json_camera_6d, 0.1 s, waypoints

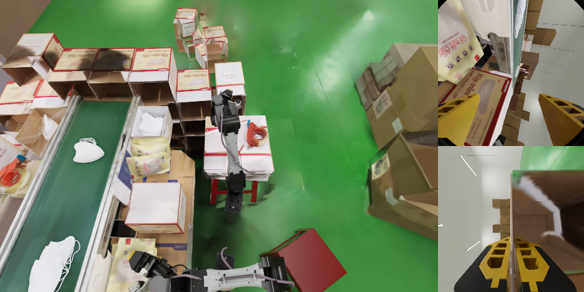R 71 -318 1372, 49 -74 47, 0 54 84, 1. L -273 390 820, -80 -30 51, -30 -53 -79, 93. Camera 1135, 0 -52 -86
{"right": {"position": [0.071, -0.318, 1.372], "rotation": [0.871, 0.415, -0.263, 0.000, 0.535, 0.845], "gripper": 0.001}, "left": {"position": [-0.273, 0.390, 0.820], "rotation": [-0.511, 0.792, -0.334, -0.305, -0.530, -0.791], "gripper": 0.093}}

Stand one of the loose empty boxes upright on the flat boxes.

{"right": {"position": [0.072, -0.337, 1.336], "rotation": [0.871, 0.416, -0.261, 0.000, 0.532, 0.846], "gripper": 0.000}, "left": {"position": [-0.273, 0.390, 0.820], "rotation": [-0.509, 0.790, -0.342, -0.304, -0.536, -0.788], "gripper": 0.094}}
